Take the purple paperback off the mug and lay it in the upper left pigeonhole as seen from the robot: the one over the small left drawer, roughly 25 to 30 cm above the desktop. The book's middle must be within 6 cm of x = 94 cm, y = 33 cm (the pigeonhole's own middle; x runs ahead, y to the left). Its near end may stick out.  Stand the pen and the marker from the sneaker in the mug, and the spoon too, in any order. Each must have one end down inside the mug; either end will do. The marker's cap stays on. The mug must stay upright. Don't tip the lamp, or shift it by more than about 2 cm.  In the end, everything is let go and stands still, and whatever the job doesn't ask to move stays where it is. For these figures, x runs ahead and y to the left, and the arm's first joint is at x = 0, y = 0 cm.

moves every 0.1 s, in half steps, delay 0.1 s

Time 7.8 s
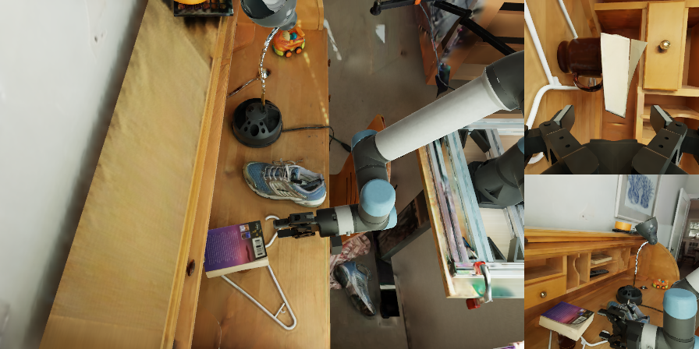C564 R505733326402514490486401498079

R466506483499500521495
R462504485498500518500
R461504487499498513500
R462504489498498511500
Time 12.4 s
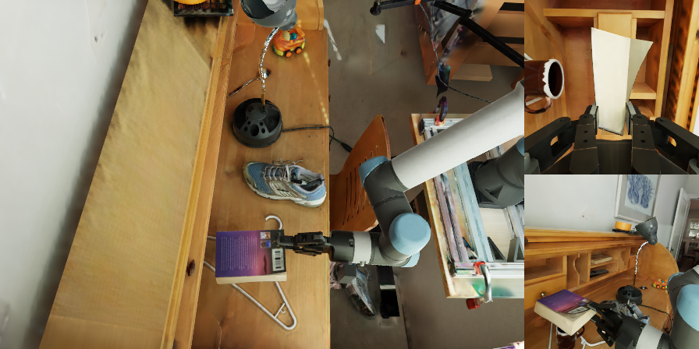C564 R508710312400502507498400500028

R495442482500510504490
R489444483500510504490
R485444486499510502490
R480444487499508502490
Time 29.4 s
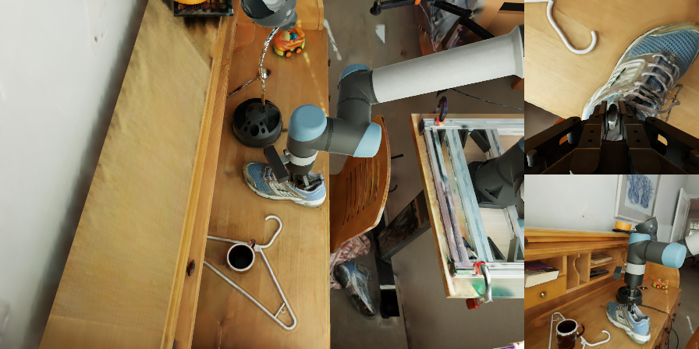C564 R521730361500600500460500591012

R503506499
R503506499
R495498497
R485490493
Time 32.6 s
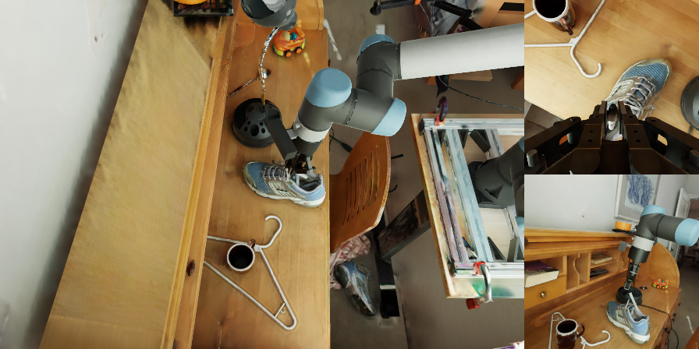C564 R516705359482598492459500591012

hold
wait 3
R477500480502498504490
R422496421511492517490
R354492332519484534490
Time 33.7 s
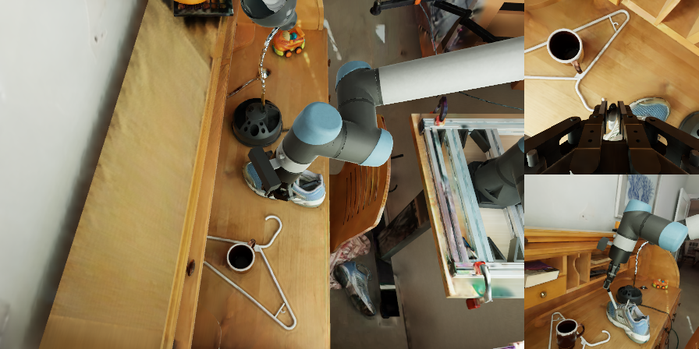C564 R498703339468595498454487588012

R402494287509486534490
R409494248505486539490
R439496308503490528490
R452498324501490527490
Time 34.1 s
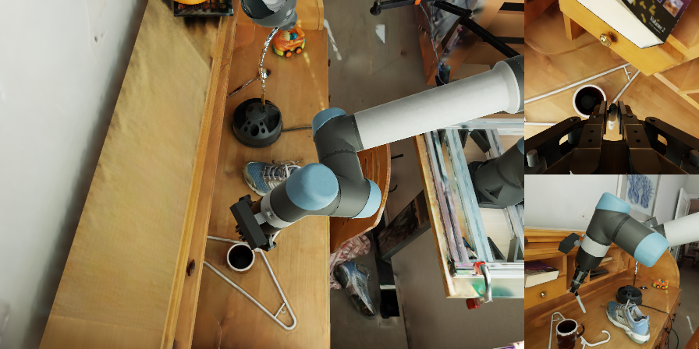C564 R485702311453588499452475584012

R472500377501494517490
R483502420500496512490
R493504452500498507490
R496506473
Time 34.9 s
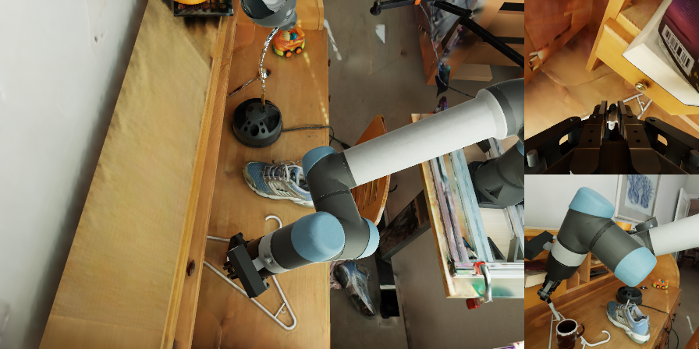C564 R480701293445583498452470582012

hold
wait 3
R503510507
R503520509
R503530514
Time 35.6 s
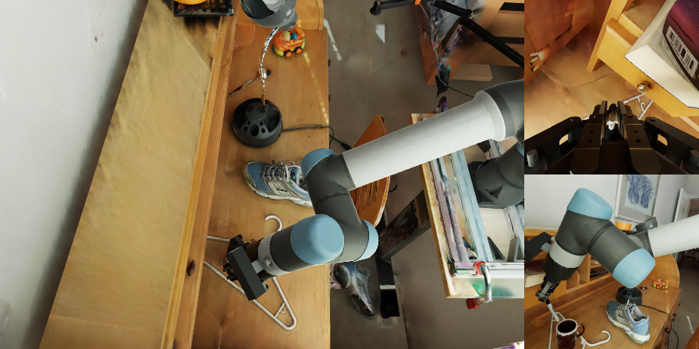C564 R480702292445583498452470582012

R504538517
R502544518
R502546518
R502548518
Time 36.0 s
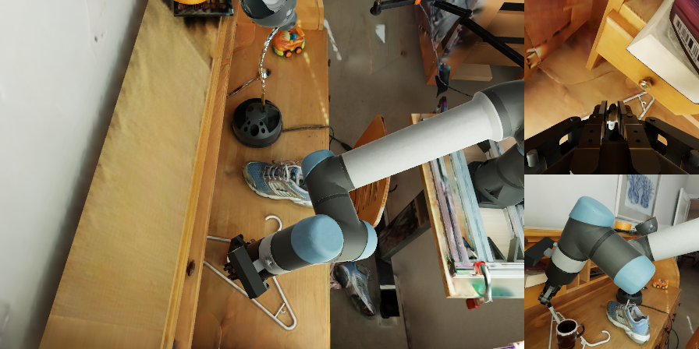C564 R480705294444583498452470582012

R504550517
R504550517
R504550517
R504550517
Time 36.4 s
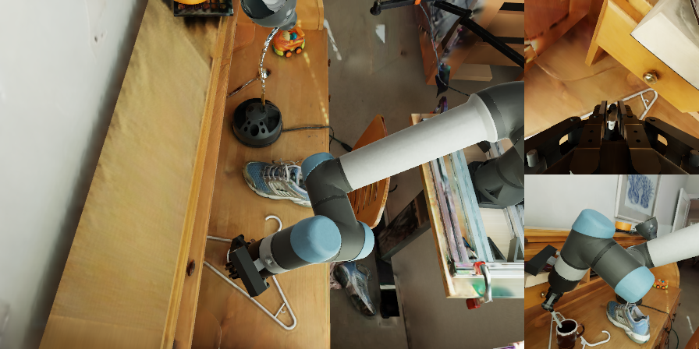C564 R480710295444583498452470582012

R504550517
R504550517
R504550517
R504550517
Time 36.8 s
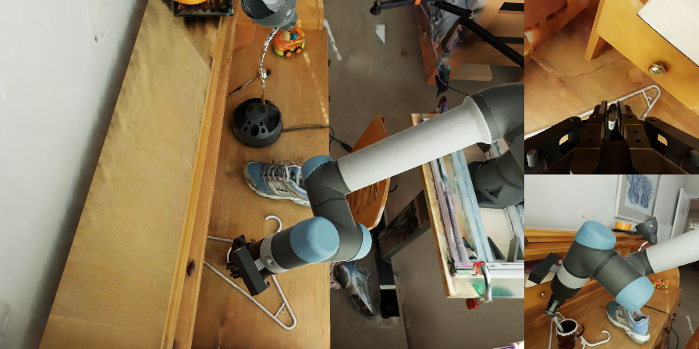C564 R481716296444583498452470582012

R504552517
R504550517
R504550517
R504546517
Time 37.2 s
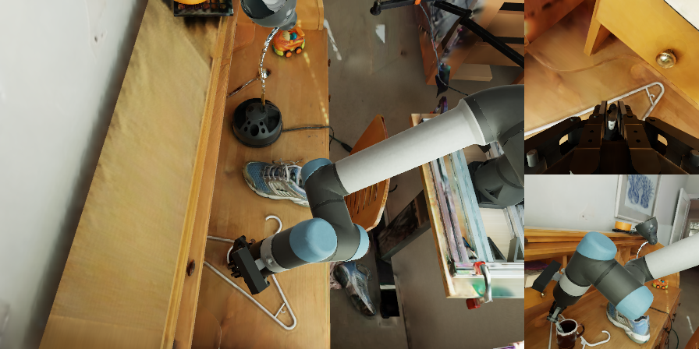C564 R481721298444583498452470582012

R504544517
R504538517
R505536515
R504526512499500497522
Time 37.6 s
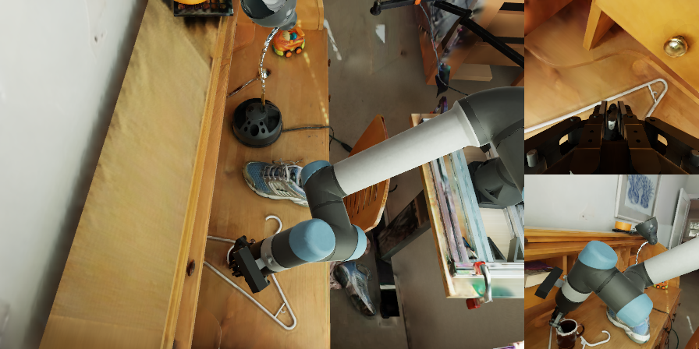C564 R481725299444583498452470582012

R503520509499500497522
R502514508501500498522
R503510507501500498522
R501508506501500498514
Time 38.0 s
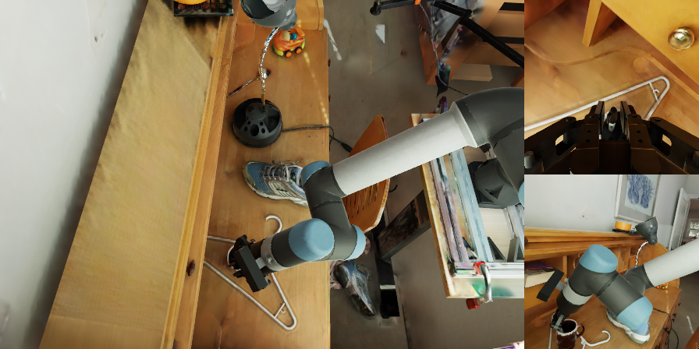C564 R481727300445583498452470582027

R501506506
R501504506
R501502503
hold
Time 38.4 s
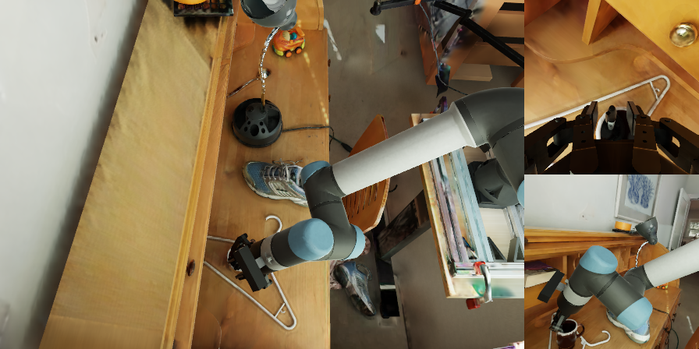C564 R481728300445584498451470582034

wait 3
R503488499
R507476500
R512464500
R514454500
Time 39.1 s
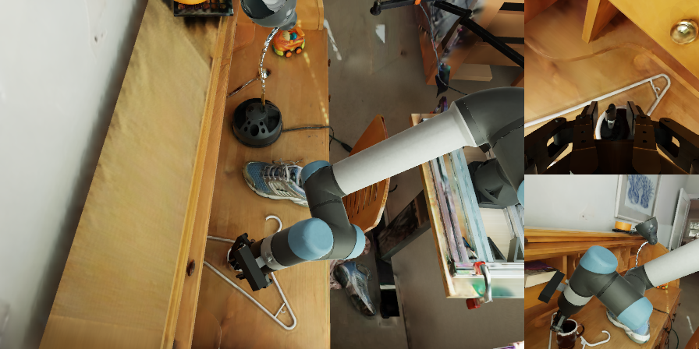C564 R482728301446584498451470582034

R516446498
R516444498
R514442497
R514440497
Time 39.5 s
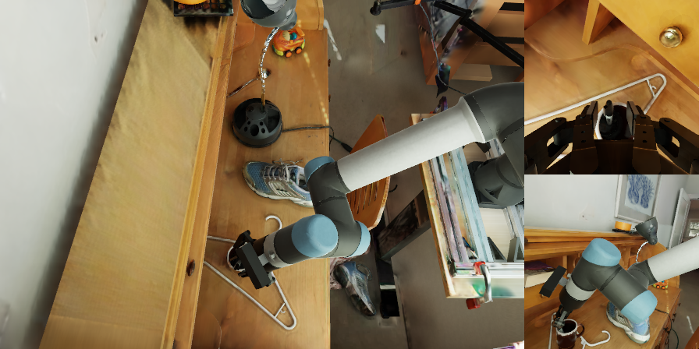C564 R483724301446584498451470582034

R509452497
R508464495
R506474494
R503482495
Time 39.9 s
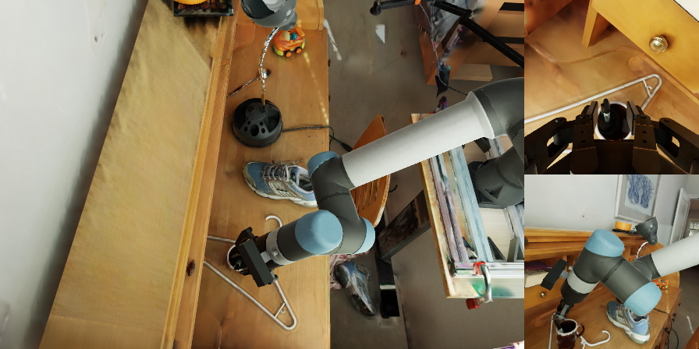C564 R484719301446584498451470582034

R503484495
R502486494
R502488494
R500492496
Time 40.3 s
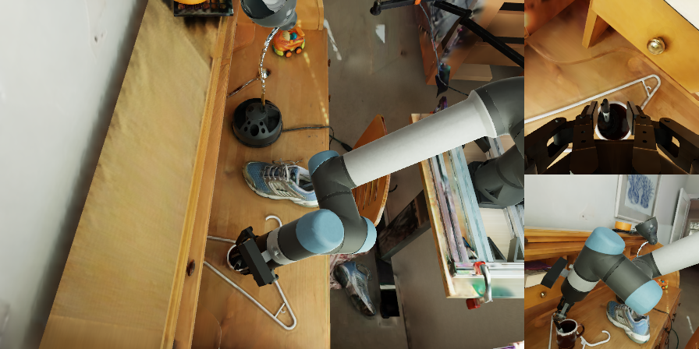C564 R485718301446584498451470582034

R500496496
R501498498
hold
hold
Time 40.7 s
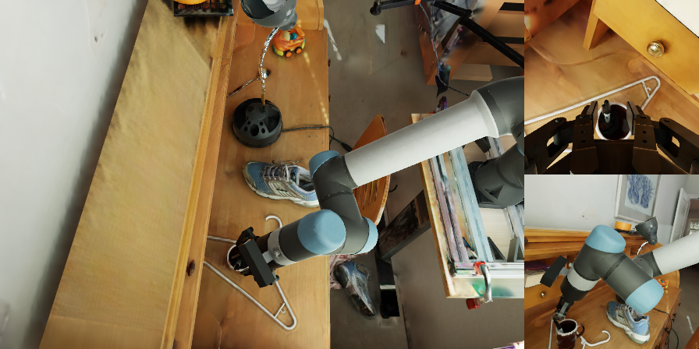C564 R485717300445584498451470582034

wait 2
R505504522498504496500
R520512580491518485500
R551520657480536468500
R594528737469558449500
R586524709472550455500
R630526744464566446500
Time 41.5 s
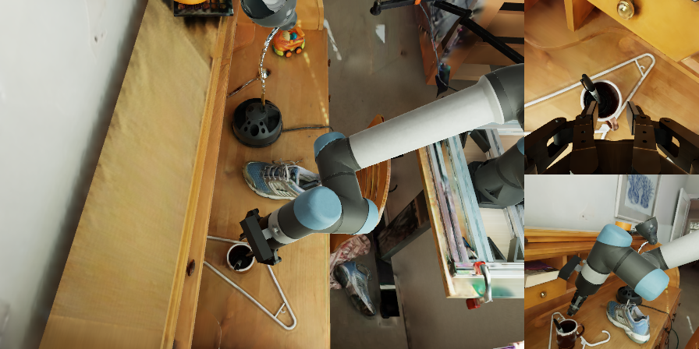C564 R490719316455589499459481589034

R605518680472550458500
R649520704463566450500
R687518707456578443500
R658512664463566454500
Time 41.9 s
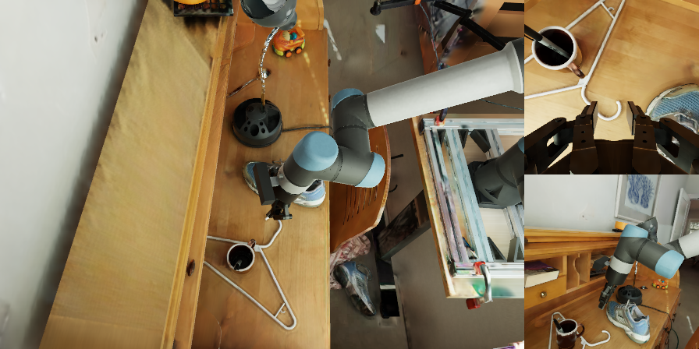C564 R504722341473596495480499598034

R678508656458572451500
R670504627460570455500
R647502597467560462500
R607500567477544473500
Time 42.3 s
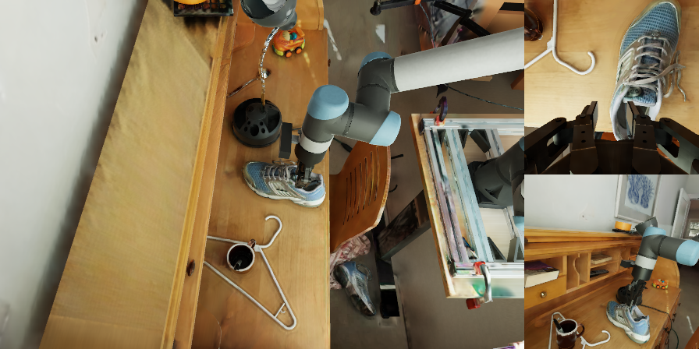C564 R525723361490598484511517598034

R566500538485526483500
R535500520491514492500
R517500511496506495500
R507500507
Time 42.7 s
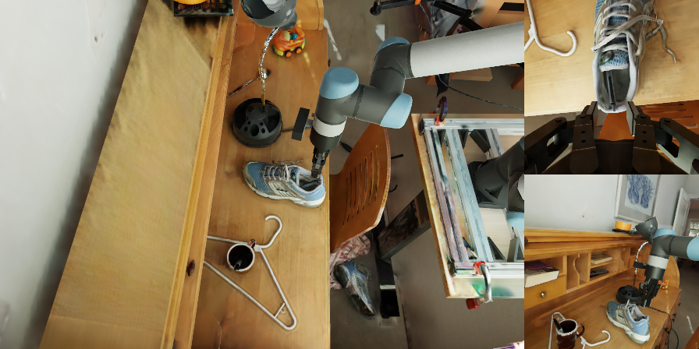C564 R535723367496597478527522594034

R504500505
hold
hold
hold
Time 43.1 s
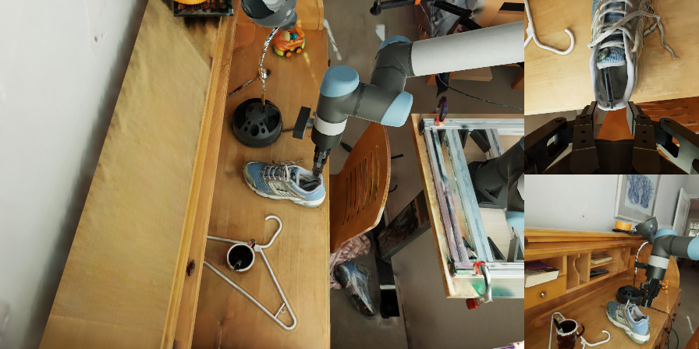C564 R536723367497597477528523593034

hold
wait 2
R492510497494494501483
R485520497489488502483
R479530496484482502483
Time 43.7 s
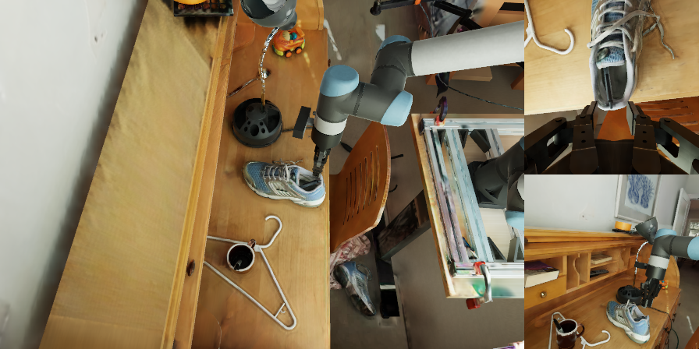C564 R536723367497597477527523593034

R476536496483478501490
R480542494486482500495
R484544492488484500500
R489548488491490499500
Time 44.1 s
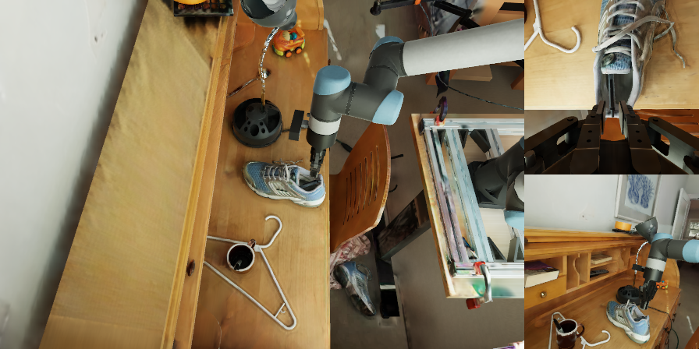C564 R534727367498595470520529594017

R492548487496494500500
R494548487
R497550486
R499548483
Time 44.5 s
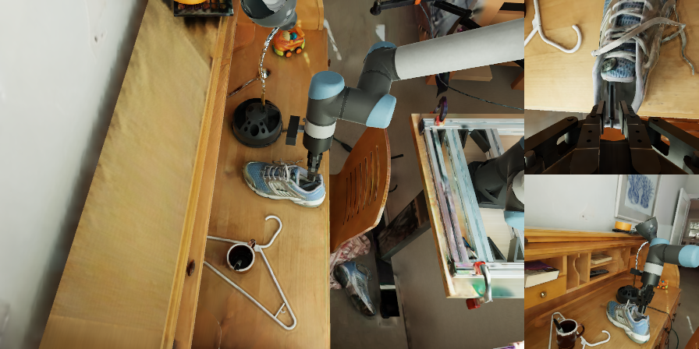C564 R533732366499595468517532593017

R501544484
R501534487
R502524489
R503518492498500499483
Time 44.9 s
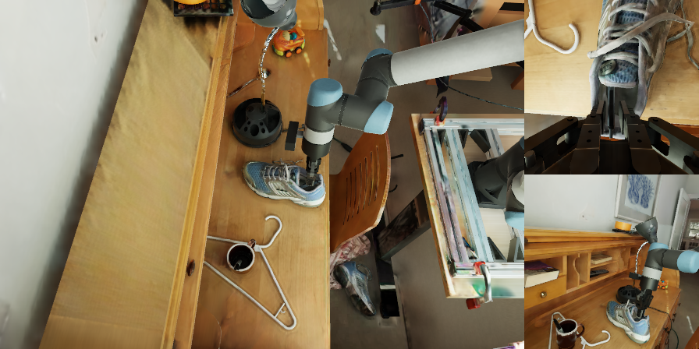C564 R532736364499595468517532593017

R503512492498500499483
R502510494498500499483
R502506494
R502502497500500500492
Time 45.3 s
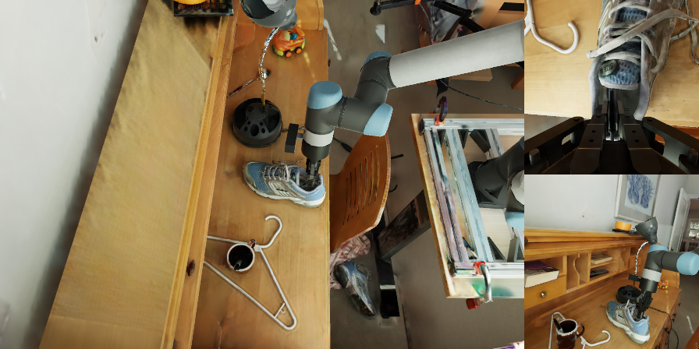C564 R532737364499595468517532593008

R501502498500500500492
R503500499500500500492
hold
hold
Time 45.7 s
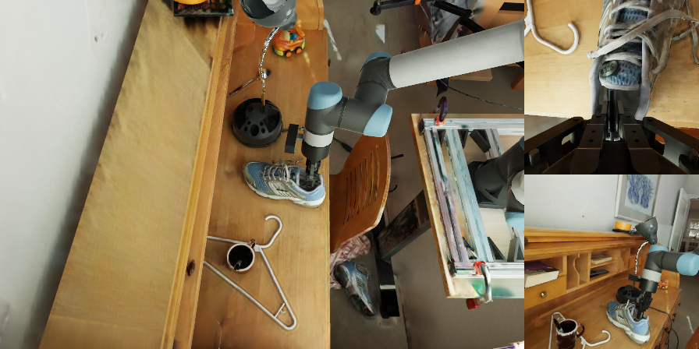C564 R532738364498595468517532593008

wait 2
R501490498508494488492
R498478499514488478492
R498468499519484471492
R499462502521482471492
R507458504520484477492
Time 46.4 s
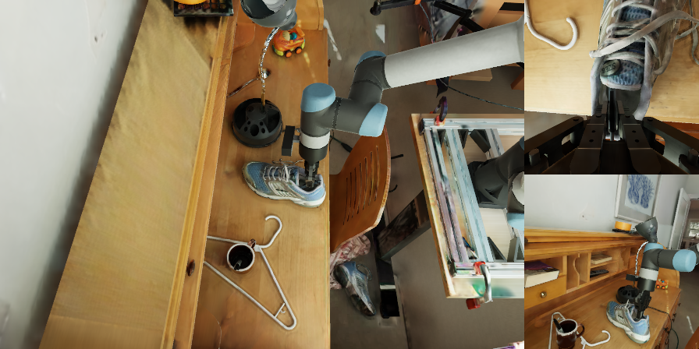C564 R532736363506596472515527595008

R513456506515486484492
R520456506513490492492
R524456506509492497492
R526452507507492500492
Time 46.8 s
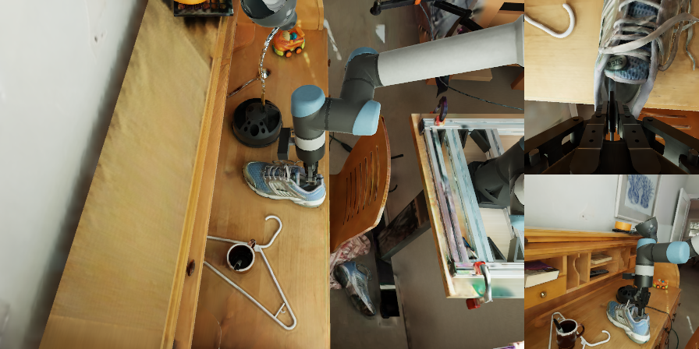C564 R534733363516596479512520597008

R528452509506492502492
R531452508506492502492
R531454508508492503492
R532454506508492503492
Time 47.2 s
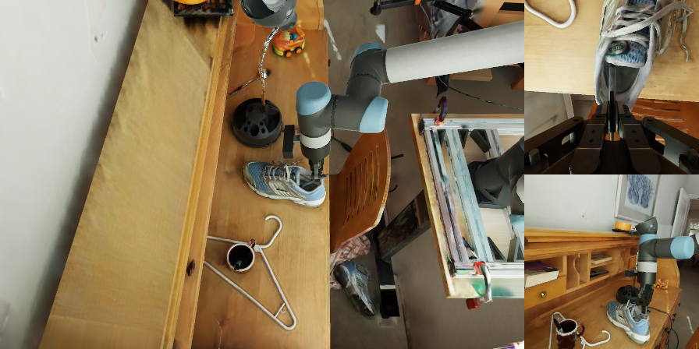C564 R537728364517597482509517598008

R532454506508494503492
R530452505506494502492
R529452507506494502492
R524450506506494502492
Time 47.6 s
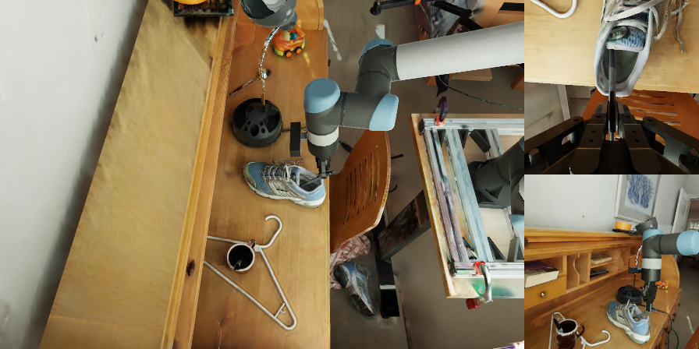C564 R541724364517597485506515599008

R520448506504496500492
R516446505
R511446505
R507442504
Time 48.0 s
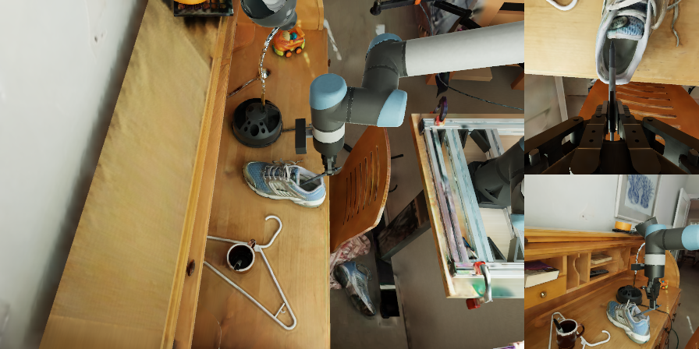C564 R544719364517598486505513599008

R502440504
R500440504
R500438504
R498450506
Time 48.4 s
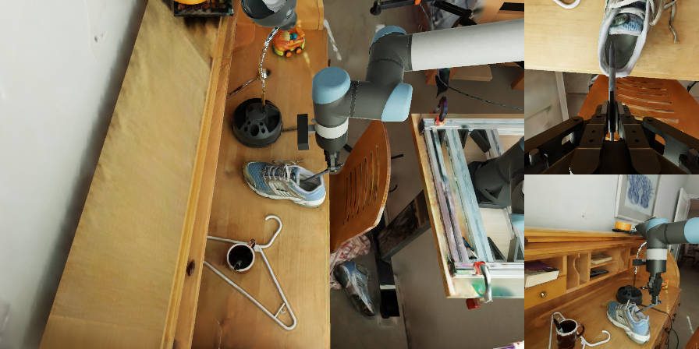C564 R544714364518597486504513599008

R497460505
R497470505
R497478505
R497482505
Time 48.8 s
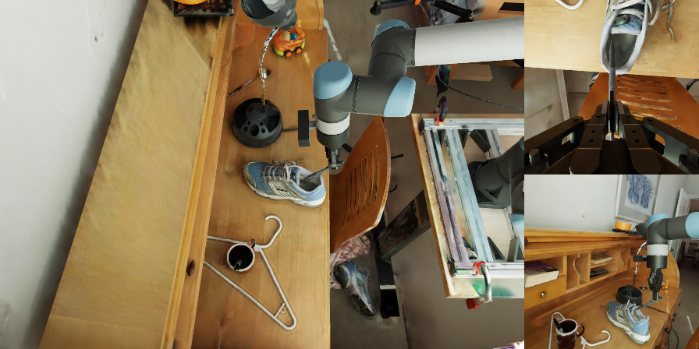C564 R544711364518597486504513599008

R498484506
R500486504
R500490504
R501494503
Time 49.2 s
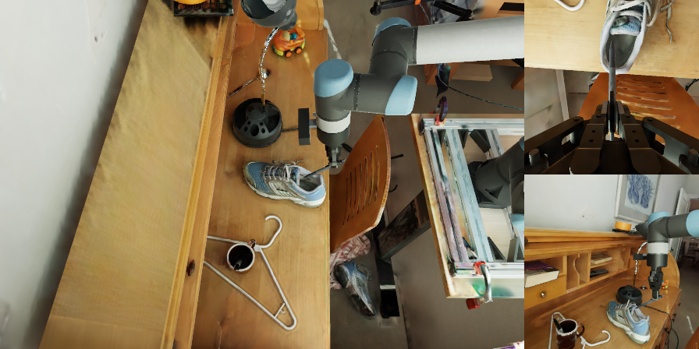C564 R544709365517598487504513599008

hold
hold
hold
hold
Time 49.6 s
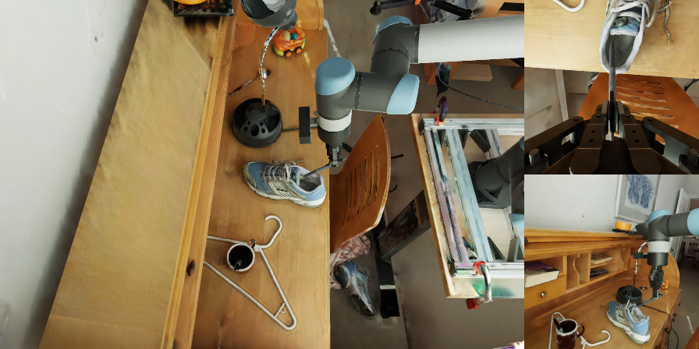C564 R544708365516598487504512599008

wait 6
R494504498503494499492
R479504496507480500492
R453506491516460501492
R421504482526434500492
R388504468536408500492
R359504449544386498492
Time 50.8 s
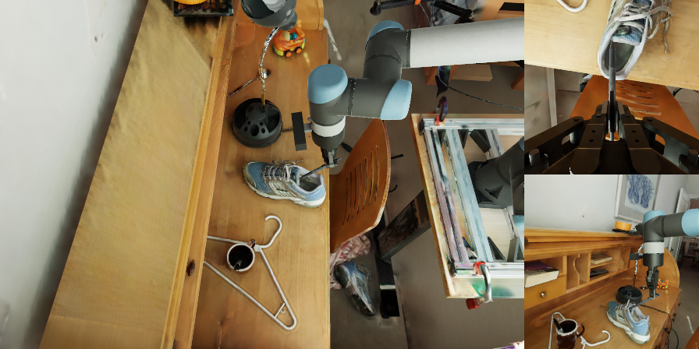C564 R540709365518598495490507599008

R335502424552370493492
R317498396559360490492
R310496367564356486492
R314492341566356483492
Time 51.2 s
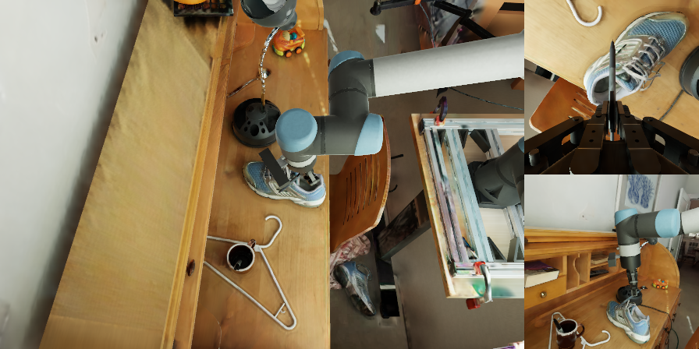C564 R521710357515596524442489581008

R327488321567364481492
R348486311565374480492
R373486313560392481492
R402486331550412485492
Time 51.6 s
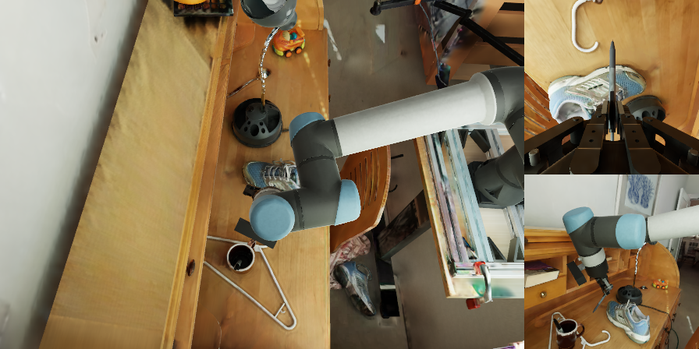C564 R500709339499585553407479532008

R431488367538436489492
R458492411526458493492
R477494444515476495492
R489496469508486498492
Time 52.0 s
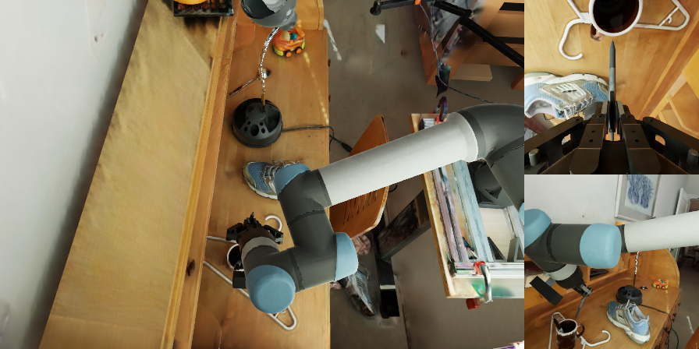C564 R491708322485575565402481499008

R495496482504494500492
R498496489
R498498492
R497498493
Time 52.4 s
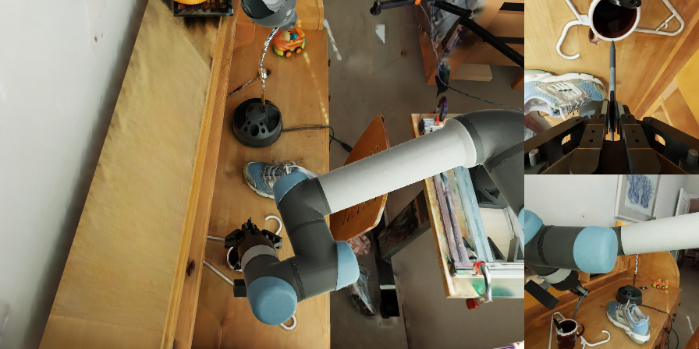C564 R490708320483573566402482495008

R498498496
hold
hold
hold
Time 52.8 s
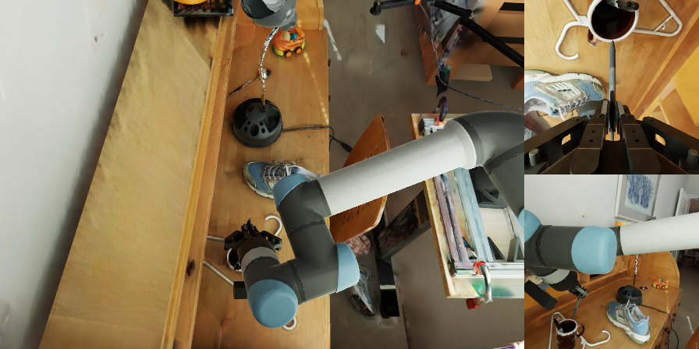C564 R489707319483573566402482495008

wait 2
R498512499
R496524495501500503492
R494534494
R494542491502502504492
R495548492
R495552492
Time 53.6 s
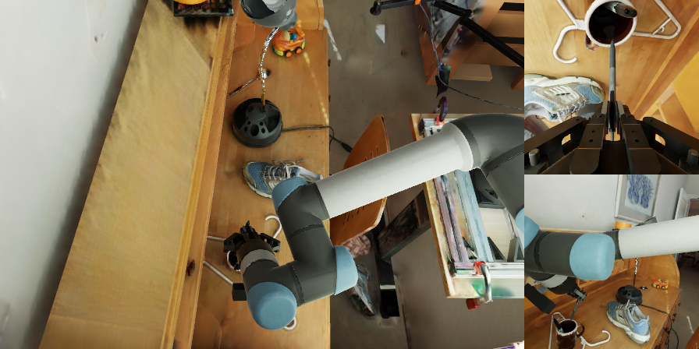C564 R488710319482572567402480495008

R497552493
R497554493
R497554493
R497554493
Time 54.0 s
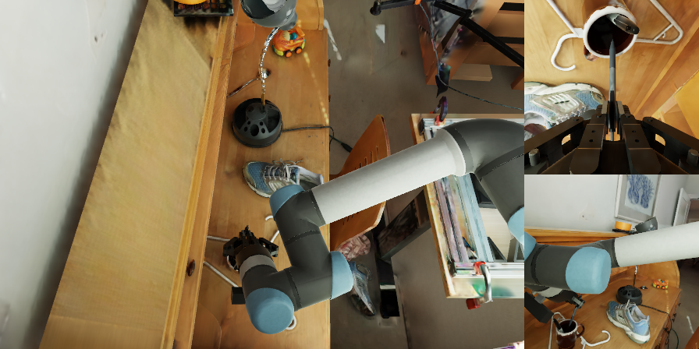C564 R488716318482572567402479495008

R497554493
R497554493
R497554493
R497554493
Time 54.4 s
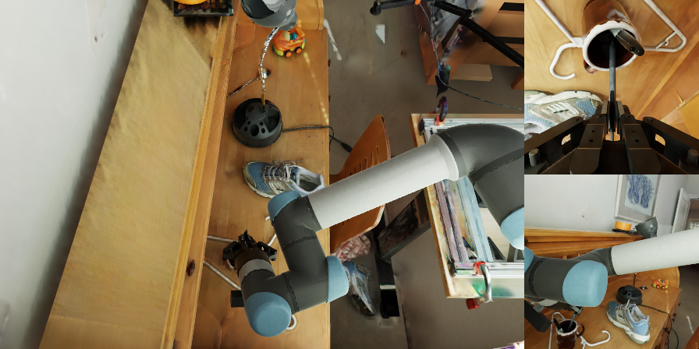C564 R487722317482572567402479495008

R499550494
R499548494
R499542494
R499538494
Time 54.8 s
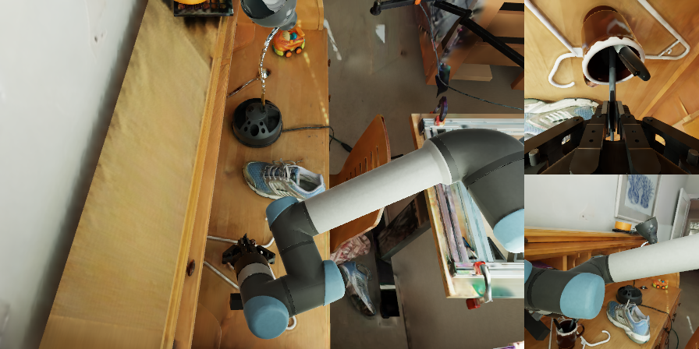C564 R486727316482572567402479495008

R500528496500498500520
R500520496500498500520
R501512498500498500520
R503508499500500500520
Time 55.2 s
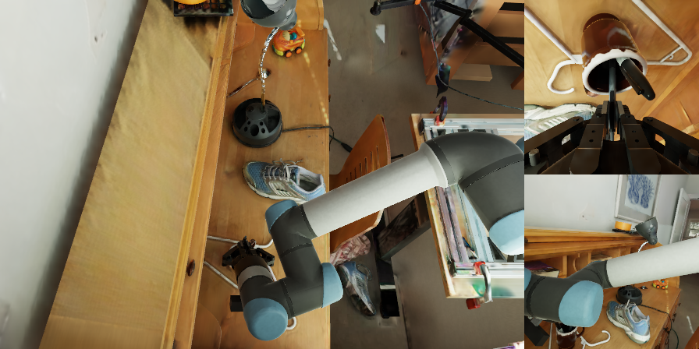C564 R486730316481572567402479495012

R503506499501500498512
R503506499
R503506499
hold
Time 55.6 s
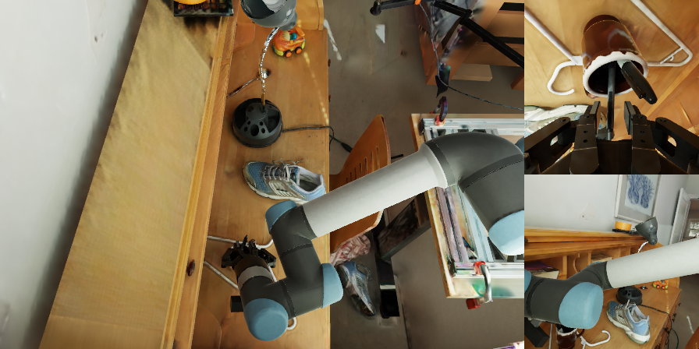C564 R486731315481572567402479495028

hold
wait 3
R500486496
R501476491
R504466486
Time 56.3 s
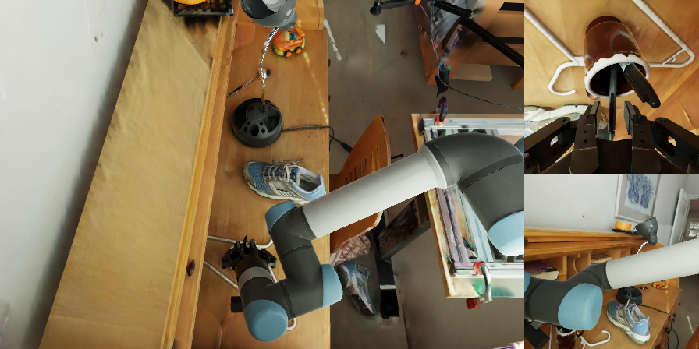C564 R486732315482572567402480495028

R504458483
R508452484
R511450483
R517450485
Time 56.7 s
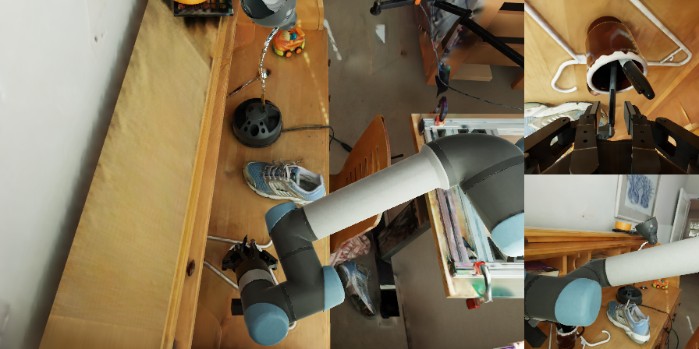C564 R487729314482572568402481495028

R521450485
R525452487
R529454488
R524464492
